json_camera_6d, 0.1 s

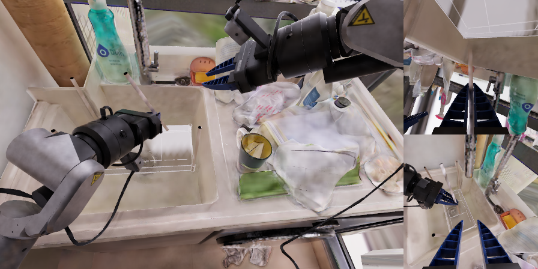R 20 -129 460, -79 8 60, 28 -83 48, 30. L -127 -57 537, 32 -38 87, -95 -14 28, 9. Camera 507, 12 -54 -83
{"right": {"position": [0.020, -0.129, 0.460], "rotation": [-0.541, -0.544, -0.641, 0.277, -0.835, 0.476], "gripper": 0.030}, "left": {"position": [-0.127, -0.057, 0.537], "rotation": [-0.015, 0.916, 0.401, -0.948, -0.140, 0.284], "gripper": 0.009}}

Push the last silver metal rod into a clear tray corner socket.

{"right": {"position": [0.029, -0.128, 0.466], "rotation": [-0.533, -0.562, -0.632, 0.302, -0.824, 0.479], "gripper": 0.030}, "left": {"position": [-0.087, -0.070, 0.574], "rotation": [-0.188, 0.910, 0.370, -0.920, -0.295, 0.259], "gripper": 0.000}}
